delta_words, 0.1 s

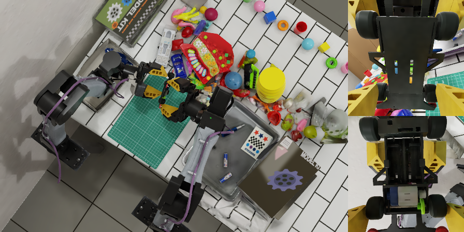R -6 1228 189, -83 28 48, -28 53 -80, 77. L -26 1283 232, 95 3 -31, -28 51 -81, 59. Camera 1422, 1 100 10, 100 -1 0

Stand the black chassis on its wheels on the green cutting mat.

R right 7 up 3 near 3 tipaway 0 close 41 L left 29 up 4 away 8 tipaway 1 ccw 2 tipleft 1 close 1
